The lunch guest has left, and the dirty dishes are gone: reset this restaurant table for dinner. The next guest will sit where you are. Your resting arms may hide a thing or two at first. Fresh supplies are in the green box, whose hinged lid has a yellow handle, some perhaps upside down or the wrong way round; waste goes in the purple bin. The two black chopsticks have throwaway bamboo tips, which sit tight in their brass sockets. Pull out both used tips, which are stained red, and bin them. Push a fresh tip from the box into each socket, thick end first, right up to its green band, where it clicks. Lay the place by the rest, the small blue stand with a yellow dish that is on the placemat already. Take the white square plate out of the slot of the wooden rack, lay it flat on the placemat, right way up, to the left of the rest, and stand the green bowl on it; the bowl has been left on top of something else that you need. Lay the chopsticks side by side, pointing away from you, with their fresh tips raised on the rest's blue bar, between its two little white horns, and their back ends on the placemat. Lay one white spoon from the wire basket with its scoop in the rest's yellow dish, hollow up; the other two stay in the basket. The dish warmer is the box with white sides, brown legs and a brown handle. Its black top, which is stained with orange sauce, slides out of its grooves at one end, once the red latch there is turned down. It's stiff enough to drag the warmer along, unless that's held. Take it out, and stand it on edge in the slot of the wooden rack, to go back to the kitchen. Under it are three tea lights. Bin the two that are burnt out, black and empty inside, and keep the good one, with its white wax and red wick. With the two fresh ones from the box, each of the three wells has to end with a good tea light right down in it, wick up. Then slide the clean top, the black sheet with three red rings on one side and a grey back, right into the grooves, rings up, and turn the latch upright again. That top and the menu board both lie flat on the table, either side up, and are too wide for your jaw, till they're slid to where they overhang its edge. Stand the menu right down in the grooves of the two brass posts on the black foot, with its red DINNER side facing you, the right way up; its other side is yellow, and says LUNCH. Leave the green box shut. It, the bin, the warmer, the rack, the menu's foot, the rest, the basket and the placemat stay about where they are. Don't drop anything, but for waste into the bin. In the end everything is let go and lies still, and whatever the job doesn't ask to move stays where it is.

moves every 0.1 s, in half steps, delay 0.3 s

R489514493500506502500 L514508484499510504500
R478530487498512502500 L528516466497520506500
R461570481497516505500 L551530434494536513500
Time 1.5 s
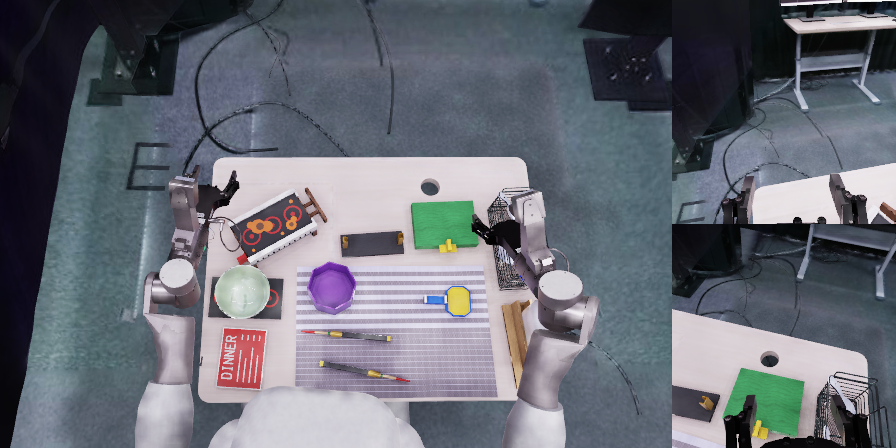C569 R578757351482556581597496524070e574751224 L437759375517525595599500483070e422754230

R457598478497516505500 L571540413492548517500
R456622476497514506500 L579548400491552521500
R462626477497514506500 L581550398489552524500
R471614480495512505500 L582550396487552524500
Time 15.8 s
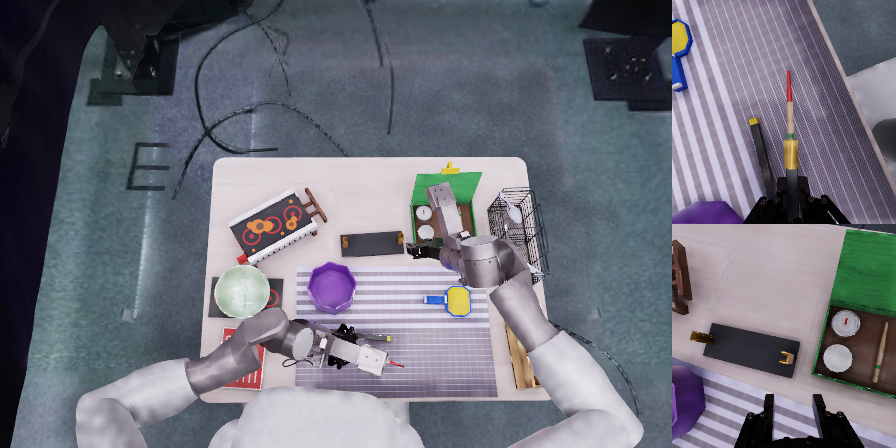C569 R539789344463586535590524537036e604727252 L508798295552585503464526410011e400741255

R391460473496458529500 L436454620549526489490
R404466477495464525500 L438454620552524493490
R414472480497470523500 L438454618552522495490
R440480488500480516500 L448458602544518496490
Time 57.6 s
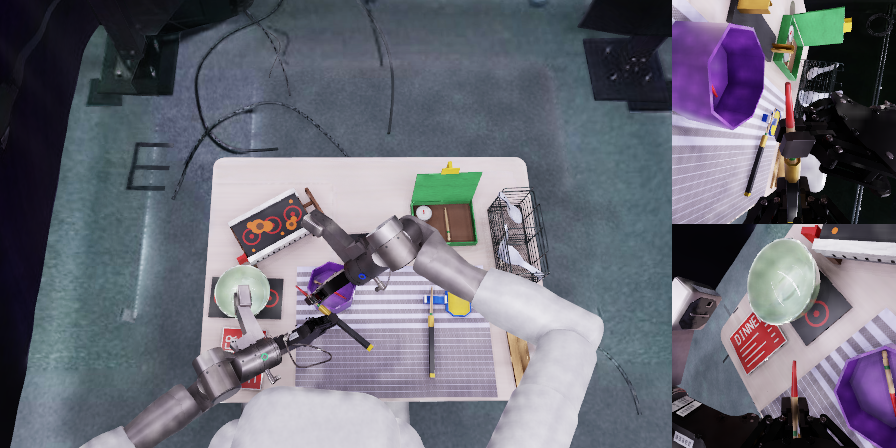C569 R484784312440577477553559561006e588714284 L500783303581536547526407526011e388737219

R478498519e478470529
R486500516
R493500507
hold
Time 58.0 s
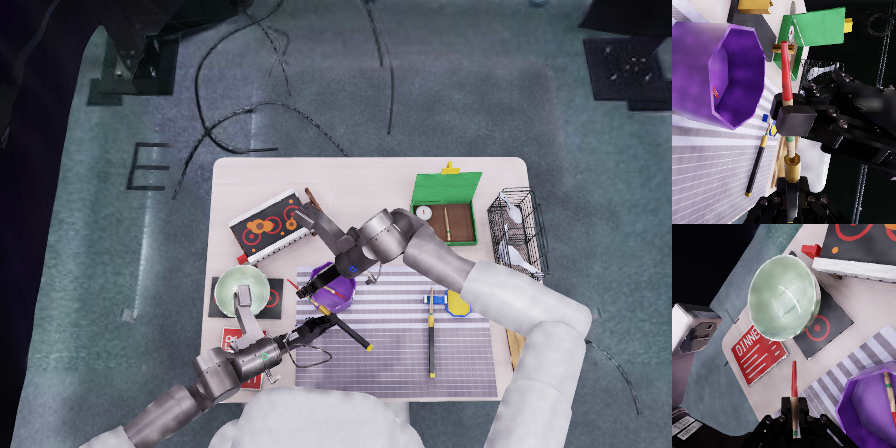C569 R479784316440577477553559561006e584713287 L500783302581536547526407526011e388737219

hold
hold
R508504503511494507495
R515508508522490513495
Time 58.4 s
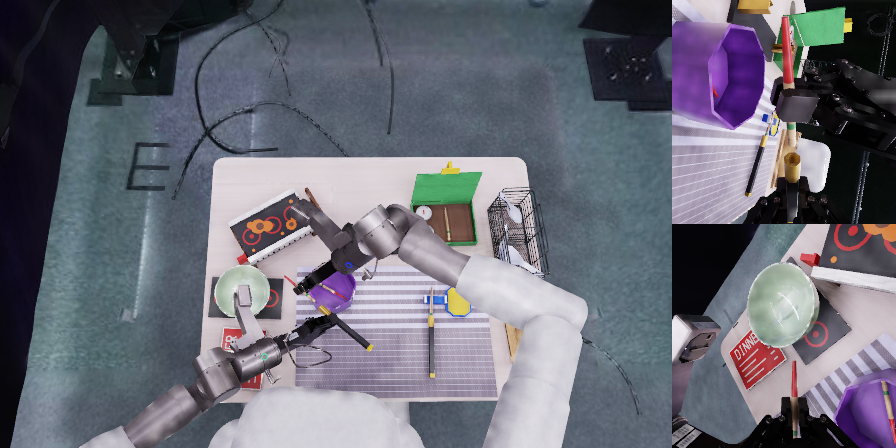C569 R478784317439576478551559563006e584711288 L500782302581536547526407526011e388737219

R534516513537486517495
R544520514548480524495
R549524507552480523495
R551526507553482519495
R549524505553482517495
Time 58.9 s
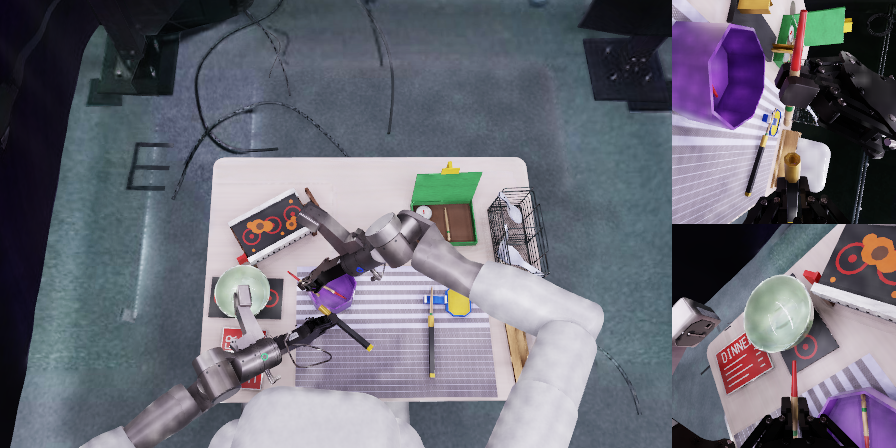C569 R482785321431572491537546581006e590710284 L500782302581536547526407526011e388737219

R550526509555484517495
R539544505540490511495
R530564500525494505495e502536473
R516558498512498502495e492536483
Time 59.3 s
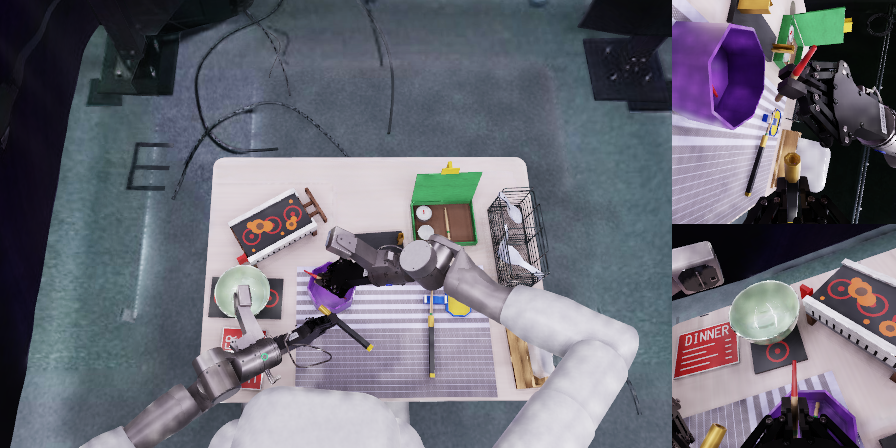C569 R491787325421560510520510597006e599711276 L500782302581536547526407526011e388737219

R503546495
R497528496
R500520498
R499512496
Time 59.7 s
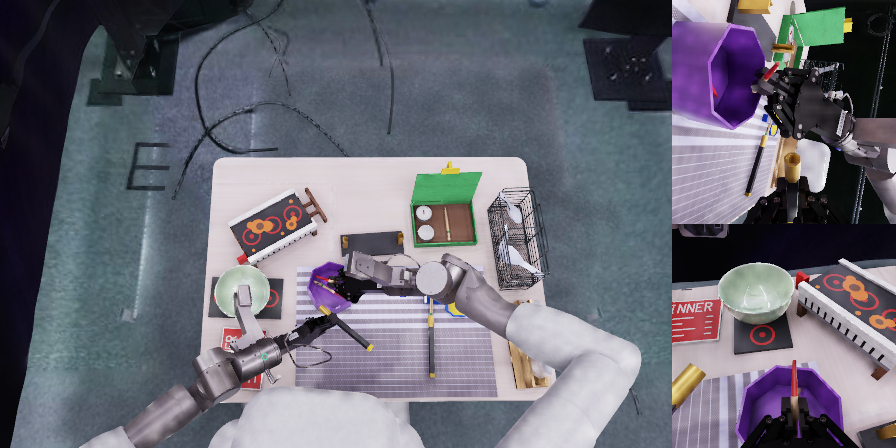C569 R495798325419557515518500598006e600715272 L500782302581536547526407526011e388737219

R499506496
R499504496
R499502496
R499502496
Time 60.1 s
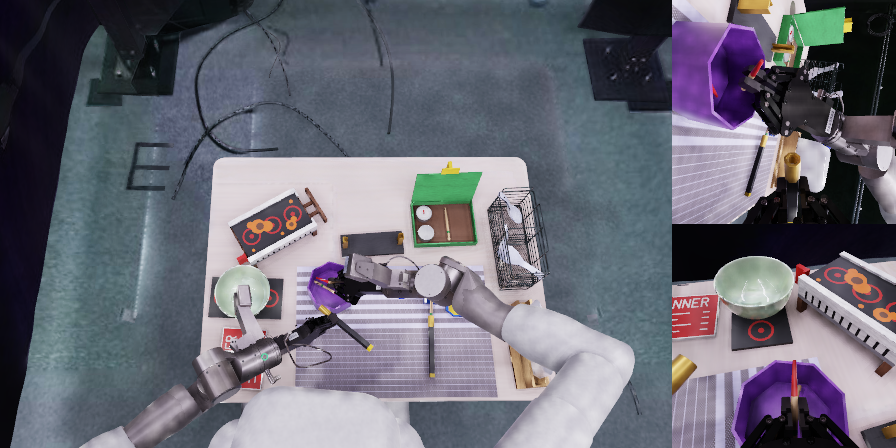C569 R495800325419557515518500598006e599717272 L500782302581536547526407526011e388737219

R499502496
R502504498
R502504498
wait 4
R500500498500500498520
R500500500500500498520
R498498500500500500515
hold
hold
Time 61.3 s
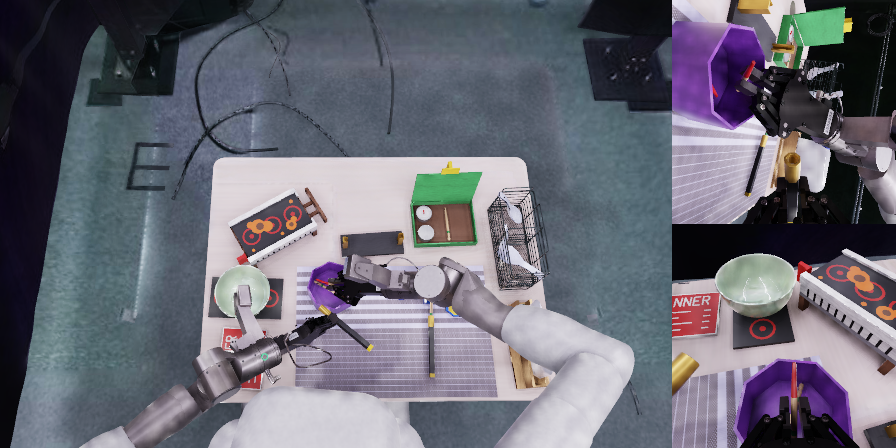C569 R495801325420558514518500598023e599717272 L500782302581536547526407526011e388737219

hold
hold
hold
hold
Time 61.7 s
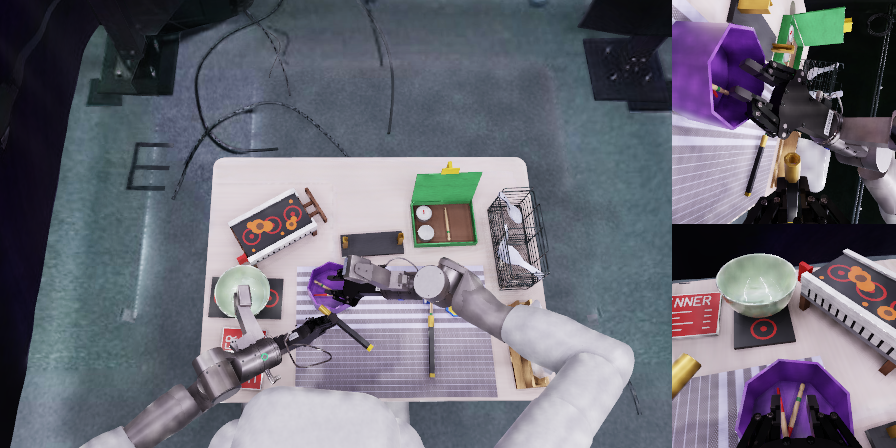C569 R495801325420558514518500598024e599717272 L500782302581536547526407526011e388737219

hold
hold
hold
hold
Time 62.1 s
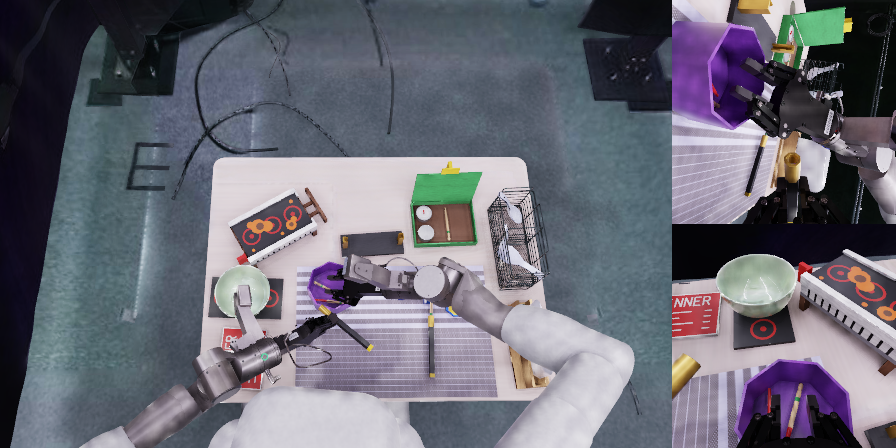C569 R495800325420558515518500598024e599717272 L500782302581536547526407526011e388737219

hold
hold
hold
hold
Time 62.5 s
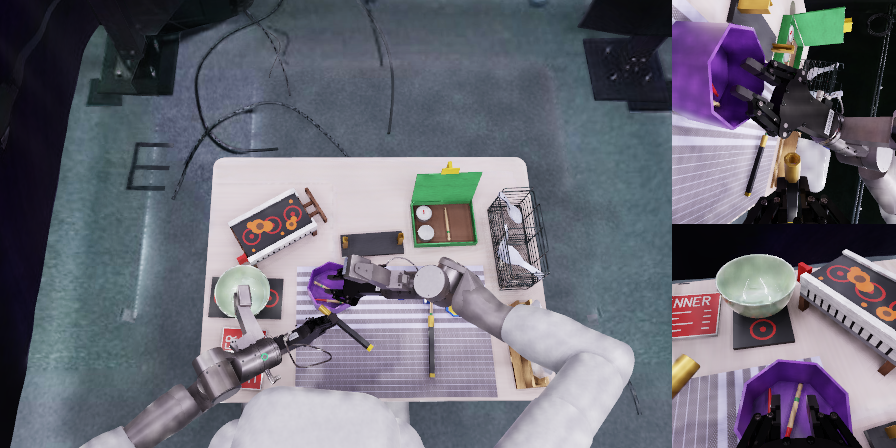C569 R495800325420558515518500598024e599716272 L500782302581536547526407526011e388737219

R500476500
R502452500
R542442528489518491500
R584446551477536479500
R611460569474546475500
R617474573474552475500
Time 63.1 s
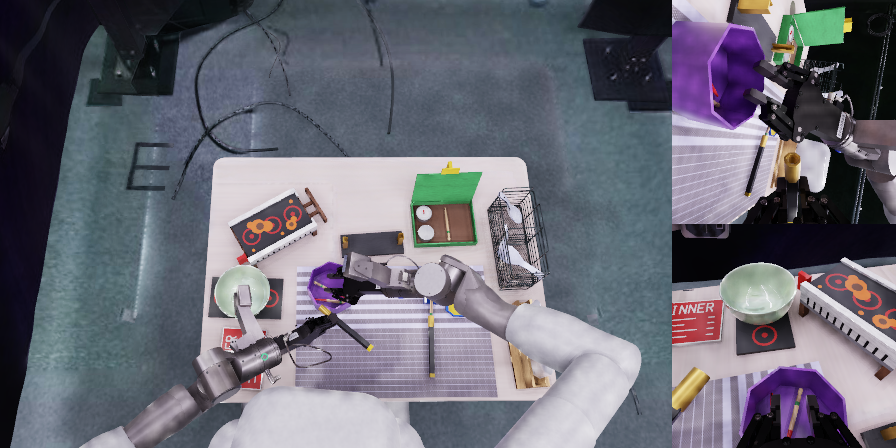C569 R497794326422561515523504597024e602713271 L500782302581536547526407526011e388737219

R623494572474556473500e517492479
R619500570478558475500e506506485
R619514568481562478500
R620524564483560480500
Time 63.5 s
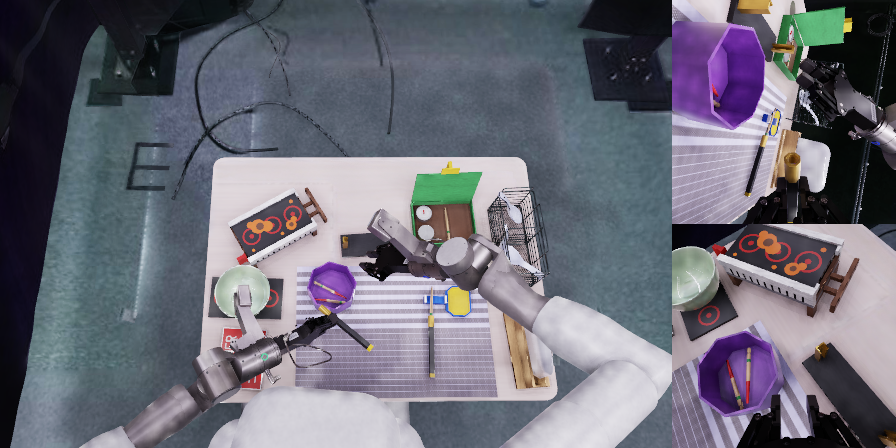C569 R524790342448580528563515576024e608707268 L500782302581536547526407526011e388737219

R616532565487560480500
R612538565491562481500
R596544553494554485500e471542510
R583546543496546486500e467544511
